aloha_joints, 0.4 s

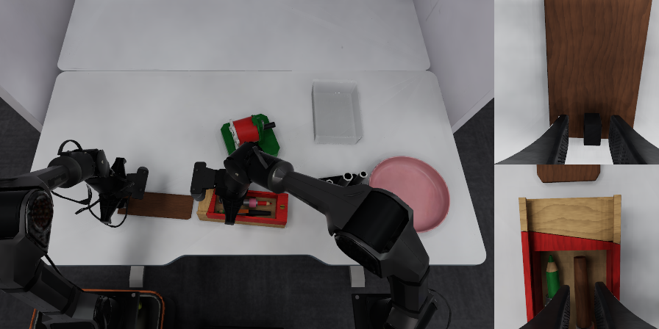R joints 51 120 -86 6 52 -39, 263 44 79, 1 19 -98, 100 -8 -1, 18. L joints 6 107 -46 -2 35 99, 277 318 24, 0 -1 -100, -100 8 0, 29. Camera -4 -4 876, 41 0 -91, 0 -100 0
[0.102, 1.859, -0.811, -0.028, 0.612, 1.727, 0.29, 0.897, 2.097, -1.494, 0.107, 0.903, -0.674, 0.18]

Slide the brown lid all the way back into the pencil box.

[0.101, 1.878, -0.795, -0.032, 0.574, 1.731, 0.28, 0.897, 2.097, -1.494, 0.107, 0.903, -0.674, 0.17]
